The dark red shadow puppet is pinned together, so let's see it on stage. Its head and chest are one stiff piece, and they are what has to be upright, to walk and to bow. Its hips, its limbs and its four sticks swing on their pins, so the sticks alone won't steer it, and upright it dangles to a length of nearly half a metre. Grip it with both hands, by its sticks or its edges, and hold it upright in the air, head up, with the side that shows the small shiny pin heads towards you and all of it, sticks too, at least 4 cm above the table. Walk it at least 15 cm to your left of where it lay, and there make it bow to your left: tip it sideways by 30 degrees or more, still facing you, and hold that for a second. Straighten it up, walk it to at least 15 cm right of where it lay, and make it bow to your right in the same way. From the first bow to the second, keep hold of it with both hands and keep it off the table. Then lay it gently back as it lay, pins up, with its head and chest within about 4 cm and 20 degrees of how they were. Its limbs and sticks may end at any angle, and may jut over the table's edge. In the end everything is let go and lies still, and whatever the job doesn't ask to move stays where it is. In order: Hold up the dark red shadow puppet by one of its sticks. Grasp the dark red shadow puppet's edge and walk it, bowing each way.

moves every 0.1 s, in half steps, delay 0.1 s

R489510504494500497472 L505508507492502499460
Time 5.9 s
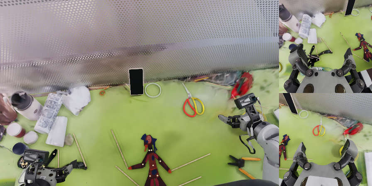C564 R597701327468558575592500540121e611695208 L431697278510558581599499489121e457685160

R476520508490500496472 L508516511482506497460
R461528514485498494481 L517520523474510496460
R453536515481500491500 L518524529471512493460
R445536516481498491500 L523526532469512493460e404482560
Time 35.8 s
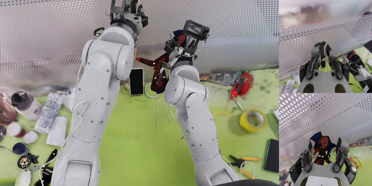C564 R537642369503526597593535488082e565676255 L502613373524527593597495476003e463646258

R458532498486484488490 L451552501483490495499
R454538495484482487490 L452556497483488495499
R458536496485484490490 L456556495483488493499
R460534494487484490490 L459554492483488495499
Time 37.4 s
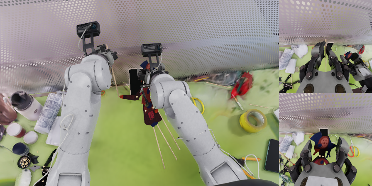C564 R512677359477563575597512520082e570675258 L475655363505562578597479510003e454659250

R482550471489486492490 L477572468485490494499
R489532482493490495490 L483548481490492496499e478512484
R491530480493492495490 L487546478490492496499e476510486
R492538474491490495490 L488556470488492496499
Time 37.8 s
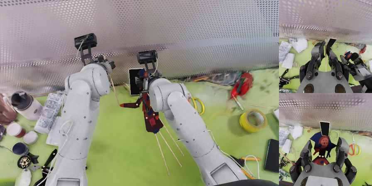C564 R510685355475569568596510525082e571676257 L472665358503568574596477518003e452663247

R491552466489488492490 L487572464485492494499
R495532479493492495490 L492550476488494496499
R495530477493492495490e514506498 L493546477490494496499
R498540471491492495490e517510497 L495556469489494494499e479516477
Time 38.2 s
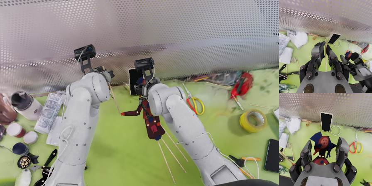C564 R509693350474574561595508530082e572678256 L471675353502573569594475524003e450667243

R501552466491492493490 L494572461485494494499e478520470
R499530478495494495490 L492546474490496498499
R500530476495494495490 L498546473492496497499
R501540470493494495490 L499556467491494495499
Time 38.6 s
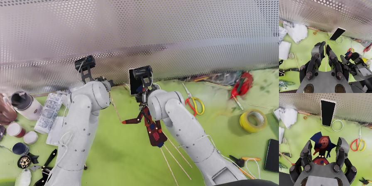C564 R509702344475579556594507533082e574680254 L470685347502577563592474528003e447670239

R502554460489494494490 L498574461487494494499
R500530474493496495490 L496546475491496495499
R500530474495496495490 L498546475491498495499e485510481
R501538466493496495490e517510493 L499556467491498495499e484514475
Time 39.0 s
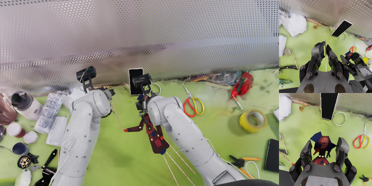C564 R510710338476583550594506535082e575682252 L470695341504581559591473532003e447674234

R503554456489498494490e520512489 L500572460486498496499
R504530474495498495490 L500548474490498496499
R502530472495498495490 L500546474493500495499
R504540464493498495490 L501556466491500495499
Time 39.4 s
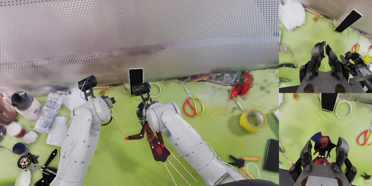C564 R511718332479587545594505535082e577684250 L471704336506584554590472534003e446677230

R505552452491498495490 L501570456487498494499
R503528470 L500544472492498497499
R502528472497498495490 L500544472492498497499
R504536464495498495490e517508493 L501554466493500495499
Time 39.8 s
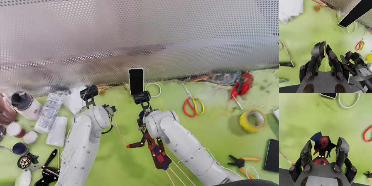C564 R512726325481590540594504535082e578686247 L472714330508587549589471536003e446680225

R505552452491498495490e520510489 L501570454489500492499
R504530472497496495490 L499546469492498497499
R502528474497498495490 L500544472492498497499
R503538466495498495490 L503554466493498495499
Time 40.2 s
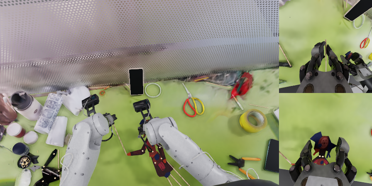C564 R514734318485592536594502534082e581688244 L472724323511589545588470537003e446683219

R502548458493498495490 L504566458491498495499
R503534470494498497490 L501548470492500497499e495506479
R501526478e512502500 L499538478494500497499e494504485
R501526482498498498490e514500502 L499538480494498497499
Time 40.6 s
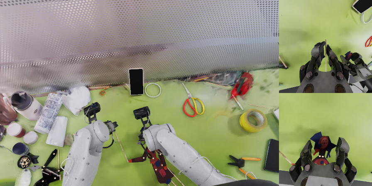C564 R514742312487594532594501534082e582690241 L473732318514590541587469538003e447685215

R503524482497498495490 L502540476492498497499
R500518488 L501532482
R498514490 L500526486
R498514490498498500490 L500524488496500497499
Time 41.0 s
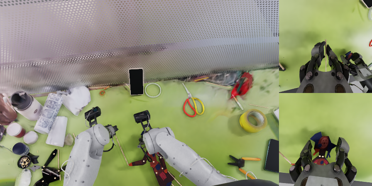C564 R515747309489595530594500534082e583690241 L474738314515591539587469539003e447686212

R497510491 L500520490
R497508495e507496509 L497518493
R495508495e508496511 L499516494
R500506500 L499518492
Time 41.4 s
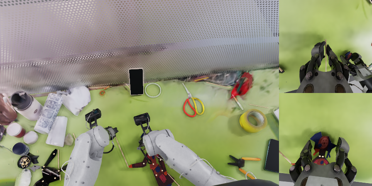C564 R515750307489595528594501534082e584690241 L474741313516591539586468539003e447687211

R500506500500498498490 L499518492
L499514494
R496498499 L499508496
R494498499 L498506498
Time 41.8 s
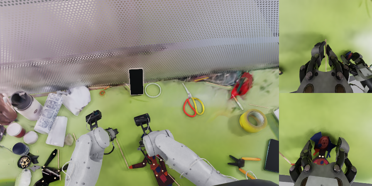C564 R516751307489595528594500534082e584690241 L474743312516591538586468539003e448687211

R494498499 L498506498
R496498499 L498506498
R496498499 L498506498
R496498499 L498504498
L498504498
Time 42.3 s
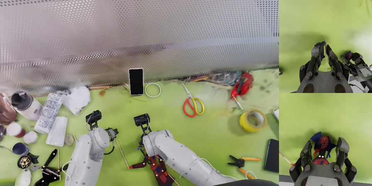C564 R516751307490595528594500534082e584690241 L474743312516591538586468539003e448687211

hold
hold
R498498500500498500514 L500514498
R498498500500500500514 L500526498
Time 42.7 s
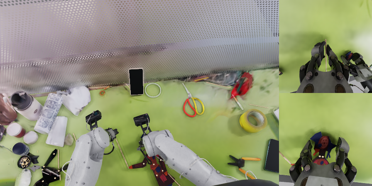C564 R515751307489595528594500535082e584690242 L474744312516591538586468539003e448687211

R500498500502500500511 L501528496
L504514501
R504504501500500500511 L504502503500500498514
R504504501500500500511e507496507 L502500502498500500512
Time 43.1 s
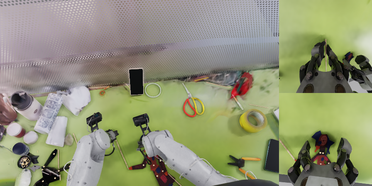C564 R515751307489595529593500536096e584690242 L474749312516591538586469540004e449688210

R502502500500500500507e507496507 L500498502500500500508
R504498503 L501494504
L501494504
L501494504
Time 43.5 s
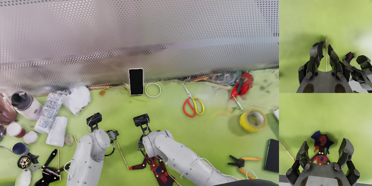C564 R515751307489595529593500536105e585690242 L474749311516592537586469540013e449688210

L501496504
R502482500 L494476501502500500523
R504462503 L488458500502500500523
R517432507508500503500 L468434495506498503514
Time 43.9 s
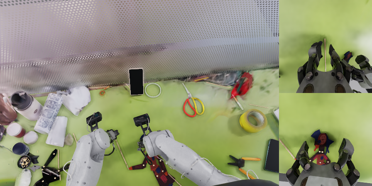C564 R515749306489595528594501535105e587690243 L473746312516591537586468540027e448687210

R531414509514500504500 L457418489509496505500
R551414512517500505500 L448416484515494508500
R563422512519500507500 L447422480519494509500
R575430514523500508500 L443430473521492509500
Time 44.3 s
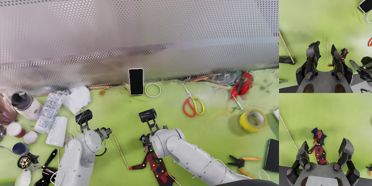C564 R522732308486592537593500536105e596689243 L465730310511588545586468540034e441686205

R579434512525500508500e596490479 L440434472521492511500
R573448509521500507500e589486475 L447448476519492509500
R569458509519500507500 L455458479517492509500e500502449
R542480502510500504500 L476480484509496505500e507504469
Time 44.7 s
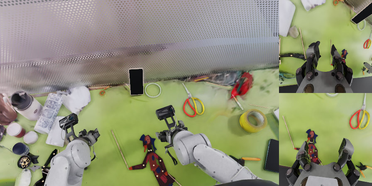C564 R536720311480583551593501536105e612687239 L454717305503581558586469540034e436685194

R516498498 L493496493
hold
hold
hold
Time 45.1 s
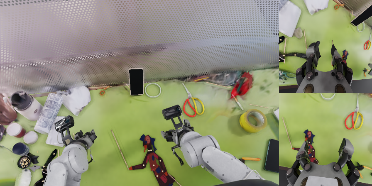C564 R540718311479582554594500535105e616687237 L452716304501580561586469540034e437686191

hold
hold
hold
hold
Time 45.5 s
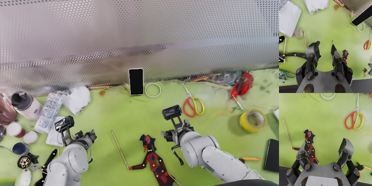C564 R540718311479582553594500535105e616687237 L452716304501580560586469540034e437686191

hold
hold
hold
hold
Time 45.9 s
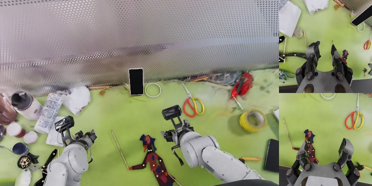C564 R539718311479582553593500536105e616687237 L452716304501580560586469540034e437686191

hold
hold
hold
hold
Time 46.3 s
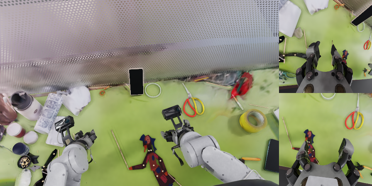C564 R539718311479582553593500536105e616687237 L452716304501580560586469540034e437686191

done
